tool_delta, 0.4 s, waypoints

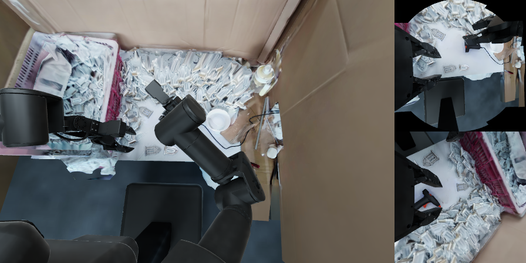R -122 696 282, -32 89 33, 66 -4 75, 67. L -265 669 138, 37 93 -1, -4 1 -100, 56. Camera 802, 0 97 26, 100 0 0

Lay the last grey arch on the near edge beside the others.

R527471536508490489493 L499502501500500500501
